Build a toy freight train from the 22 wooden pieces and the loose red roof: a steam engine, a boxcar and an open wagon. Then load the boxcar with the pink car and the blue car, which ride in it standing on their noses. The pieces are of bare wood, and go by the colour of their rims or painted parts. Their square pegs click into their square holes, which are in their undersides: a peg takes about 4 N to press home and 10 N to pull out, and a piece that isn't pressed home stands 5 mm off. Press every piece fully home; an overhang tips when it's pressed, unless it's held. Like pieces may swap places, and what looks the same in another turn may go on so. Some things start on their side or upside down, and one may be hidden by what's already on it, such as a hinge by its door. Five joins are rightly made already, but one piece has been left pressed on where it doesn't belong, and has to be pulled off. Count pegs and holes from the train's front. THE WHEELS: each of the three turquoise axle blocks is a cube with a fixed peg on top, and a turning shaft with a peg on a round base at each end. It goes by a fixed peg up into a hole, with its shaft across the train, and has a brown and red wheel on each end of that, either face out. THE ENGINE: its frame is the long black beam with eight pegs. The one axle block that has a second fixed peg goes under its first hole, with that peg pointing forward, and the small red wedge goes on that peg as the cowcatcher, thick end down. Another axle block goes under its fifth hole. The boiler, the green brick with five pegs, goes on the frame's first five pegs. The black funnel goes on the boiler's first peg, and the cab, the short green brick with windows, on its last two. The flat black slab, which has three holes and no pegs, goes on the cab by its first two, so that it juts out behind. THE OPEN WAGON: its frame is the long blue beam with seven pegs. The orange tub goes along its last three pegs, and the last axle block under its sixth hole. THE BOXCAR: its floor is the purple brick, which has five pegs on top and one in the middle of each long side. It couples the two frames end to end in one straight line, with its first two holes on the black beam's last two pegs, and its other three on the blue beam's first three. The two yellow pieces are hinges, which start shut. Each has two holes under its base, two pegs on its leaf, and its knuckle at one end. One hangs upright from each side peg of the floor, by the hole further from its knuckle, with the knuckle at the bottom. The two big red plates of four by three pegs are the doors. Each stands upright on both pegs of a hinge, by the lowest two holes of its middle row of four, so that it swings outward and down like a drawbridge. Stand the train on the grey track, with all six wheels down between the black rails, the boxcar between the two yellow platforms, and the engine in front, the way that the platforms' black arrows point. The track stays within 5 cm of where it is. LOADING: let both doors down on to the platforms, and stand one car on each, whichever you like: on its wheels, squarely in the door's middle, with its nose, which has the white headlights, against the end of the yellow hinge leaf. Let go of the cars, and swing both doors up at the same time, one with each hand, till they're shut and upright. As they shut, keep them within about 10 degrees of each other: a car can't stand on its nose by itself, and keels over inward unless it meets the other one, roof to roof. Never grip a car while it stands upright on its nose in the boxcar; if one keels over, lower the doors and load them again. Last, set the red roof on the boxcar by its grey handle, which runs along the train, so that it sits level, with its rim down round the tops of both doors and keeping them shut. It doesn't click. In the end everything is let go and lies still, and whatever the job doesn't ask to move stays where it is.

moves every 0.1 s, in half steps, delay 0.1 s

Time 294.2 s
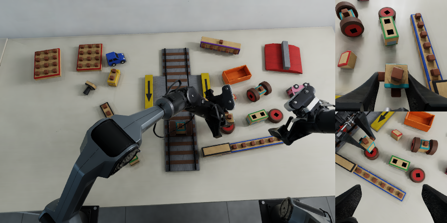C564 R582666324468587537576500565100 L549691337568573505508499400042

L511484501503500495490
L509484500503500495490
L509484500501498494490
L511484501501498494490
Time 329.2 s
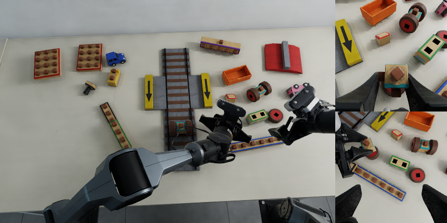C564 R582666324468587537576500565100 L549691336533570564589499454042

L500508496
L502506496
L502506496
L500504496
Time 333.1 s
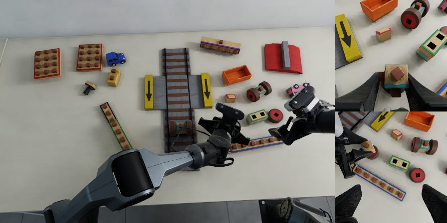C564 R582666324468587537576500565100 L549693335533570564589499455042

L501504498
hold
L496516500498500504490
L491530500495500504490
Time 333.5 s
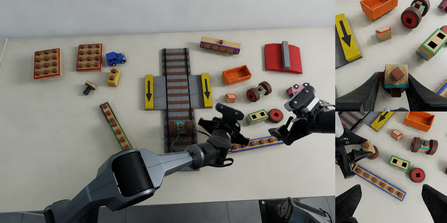C564 R582666324468587537576500565100 L548694335533570564589499455042

L481550497493498510490
L475570492491498513490
L467590485489496517490
L457606482485494519490
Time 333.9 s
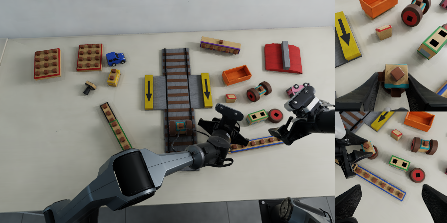C564 R582666324468587537576500565100 L548696335532570563589500455042

L459600483486494518490
L460596486488496519490
L460596486488496519490
L461596484488496519490
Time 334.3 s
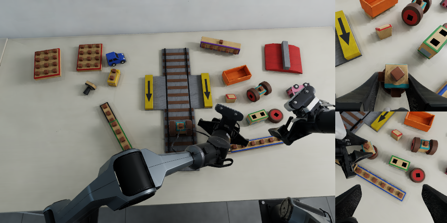C564 R582666324468587537576500565100 L548696335532570564589500455042

L480552492493498510490
L499508502500500500490
L501498503500500500490
L504488505501500498490
L503488504
L504486502
L504486502
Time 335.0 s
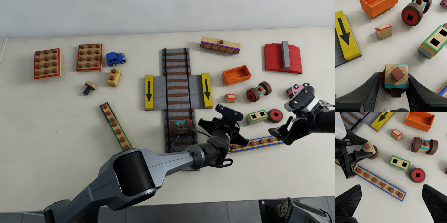C564 R582666324468587537576500565100 L548696335533570563589500455042

L503488504
L503488504
L504488502
L503488504
L503488504
L503488504
L503488504
L503488504
L503488504
L503488504
L503488504
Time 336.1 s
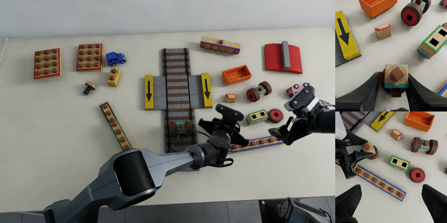C564 R582666324468587537576500565100 L549695335533570563589499454042

L501490503
L501492503
L501494503
L499494502
L499494502
L499494502
L499494502
L499494502
L499496502
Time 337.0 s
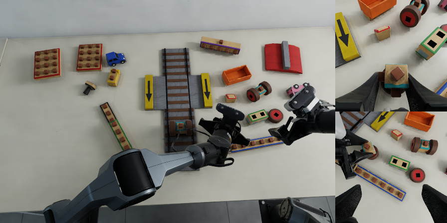C564 R582666324468587537576500565100 L549694335533570563589499454042

hold
hold
R511514514490490493476 L500498500500500500525
R522526527481482484476 L500496500499500502525
R532536539474476476488 L500498500499500502521
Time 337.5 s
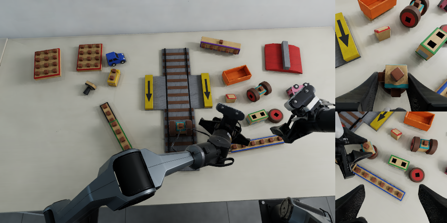C564 R584668326470589533573500568078 L549694335533570563589499454063

R535542541472474472500
R536546543473474470500
R537550546473476470500
R535552550475476469500 L496486495
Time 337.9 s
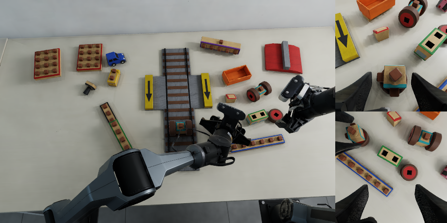C564 R589675334481597516563500578077 L550694335534570563589499454066

R533552549477476470500 L495474488
R523536534484482478500 L495476488
R518532527489486483500 L493470487
R512532524490488484500 L491470482
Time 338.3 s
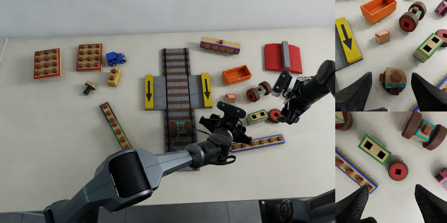C564 R594682341493600505554500584077 L549689335533570563589498455066

R510532523492490485500 L490470479
R510528521493490487500 L490474481
R509520518496494491500 L492486485
R504518513498496495500 L492498489
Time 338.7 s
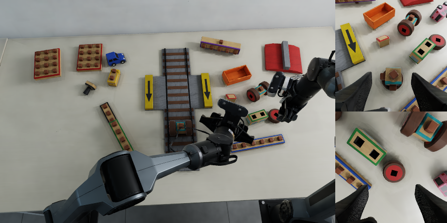C564 R595686343499600500549501587077 L548683333534569564589498455066

R502518510 L494506490
R501520507 L495508493
R500522504 L495510493
R499524502 L497510494
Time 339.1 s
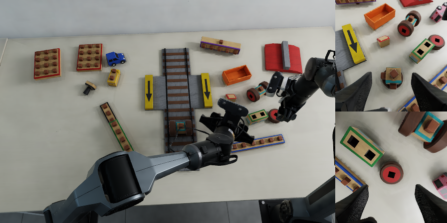C564 R595689344499600500549500587077 L548682332534570564589498455066

R500524500 L497510494
R500520500 L497508494
R500514500 L497508494
R500510500 L497508494
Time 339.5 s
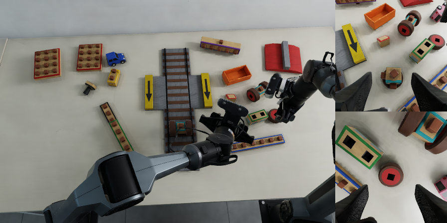C564 R595690344499600500549500587077 L548682332533570563589498455066

R500508500 L497508494
R498508499 L497508494
R498508499 L497508494
R498506499 L498506495
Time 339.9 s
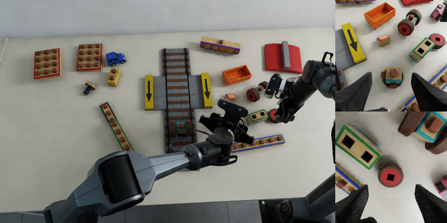C564 R595691344500600500549500587077 L548683332533570563589499455066

R500506500 L499504497
R500506500
R500506500
R500504500
R500504500
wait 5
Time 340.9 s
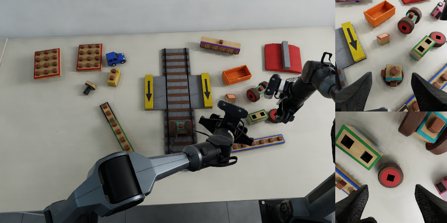C564 R595691344500600499549500587077 L548683331533570563589499454066

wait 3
R498518499
R499532497
R501538498
R500526500
R501522503
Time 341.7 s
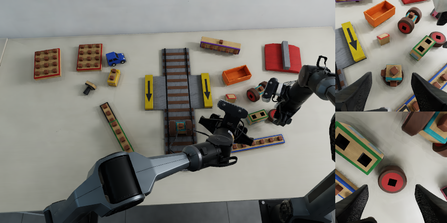C564 R595697344500600499549501587077 L548683331533570563589499454066

R501518503
R502520501
R502518501
R500518500
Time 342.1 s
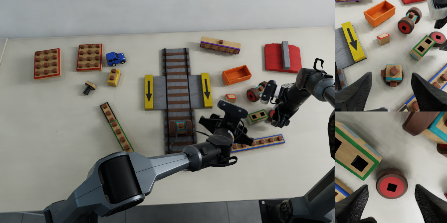C564 R595700344500600499549501587077 L548683331533570563589499454066

R500516500
R502516501
R502510501
R502504501
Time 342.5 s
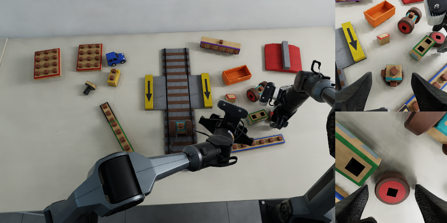C564 R595703344500600499549501587077 L548683331533570563589499454066

hold
hold
hold
R500500500500500500460
R500500500500500500460
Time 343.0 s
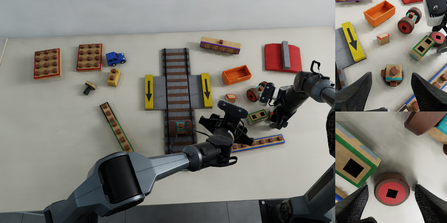C564 R595703344500600499549501587062 L548683331533570563589499454066

R500500500500500500460
R500500500500500500460
R500500500500500500460
R500500500500500500460
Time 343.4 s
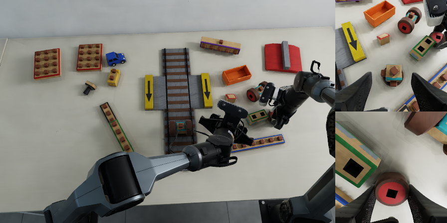C564 R595703344500600499549501587051 L548683331533570563589499454066

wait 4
R499470502 L485492508501512498500
R497440501503498499490 L469484511499520497500
R496414503505496498490 L461476518500528496500
R495424504505496498490 L475474518501522494500
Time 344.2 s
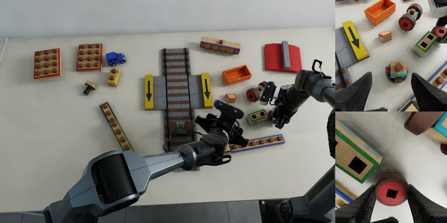C564 R595696344500600500548499588051 L542682333537571560584501446066

R484426505510488498490 L471474512502522492500
R470422505514482498490 L463476506501526489500
R463416506517476498490 L458476503502528488500
R454414501519472498490 L448476500505530487500
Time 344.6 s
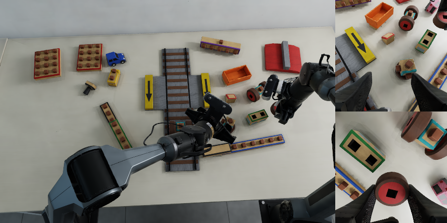C564 R591685345501600508540492591051 L534680334547569554576499435066

R449416498519468498490 L440476494507532486500
R454428497516472499490 L448478491507528486500
R452438493513470497490 L447478486510528485500
R447442489510466498490 L441478479514530482500
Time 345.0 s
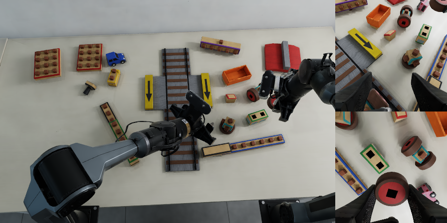C564 R583675344501599516525484596051 L523678332559565548565498424066

R450450488510468498490 L446480479514526482500
R447454486508464497490 L445480476515522481500
R438456484505460498490 L440480473516520477500
R451466486503470499490 L458480481515514481500
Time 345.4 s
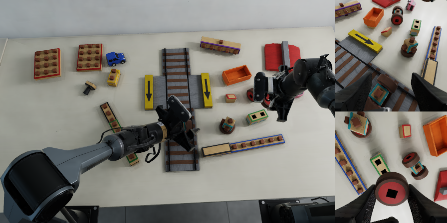C564 R575670342499598519505481598051 L512678327569558544554499416066

R449476485501468498490 L468478483514510482500
R441482483499462497490 L472476485513508484500
R433492481493456496490 L480480492509504487500
R430500479489454494490 L491482500506502489500
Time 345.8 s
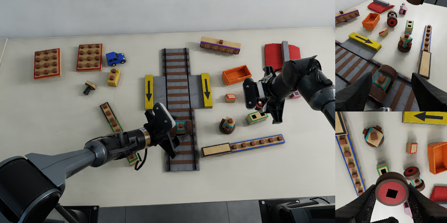C564 R567669340498598517487483598051 L508677324573553543550501413066

R434514479485454494490 L500484504503500490500
R437528479480456494490 L503484506502498492500
R458520485486470497490 L504486505502500492500
R467524490488480498490 L503486504501500494500
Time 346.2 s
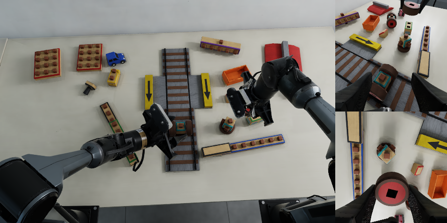C564 R557673337499600508464492593051 L507676324574552543550501413066

R472528492488484498490 L503486504501498494500
R474530493488486498490 L503488504501498494500
R477526493490488497490 L503488504501498494500
R482514495494492499490 L502488505501498494500
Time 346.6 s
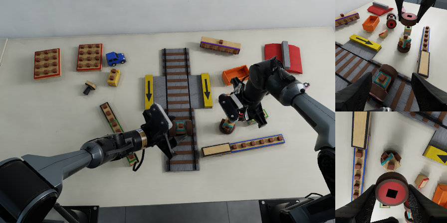C564 R555679336501600502458499591051 L507676324574551543550501413066

R485512499 L502488505501498494500
R488512501 L502490505501498494500
R488512501 L503488504501498494500
R489514499 L503488504501498494500
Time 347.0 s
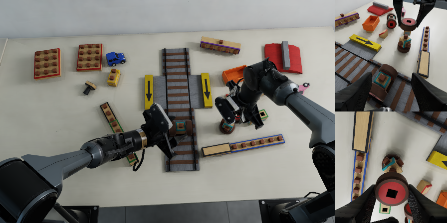C564 R553681335502600500457501590051 L507676324574551543550501413066

R490516497 L503490504501498494500
R490516497 L502490505501498494500
R491512495 L502490505501498494500
R492506498 L502490505501498494500
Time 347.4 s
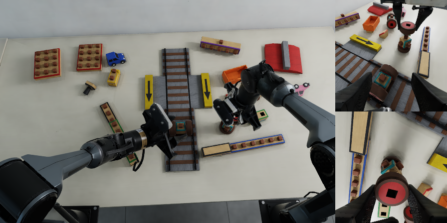C564 R552683335501600500456501590051 L507676324574551543550501413066

R495502497 L503490504501498494500
R496500498 L503490504501498494500
R496500498 L503490504501498494500
R496500498 L503490504501498494500
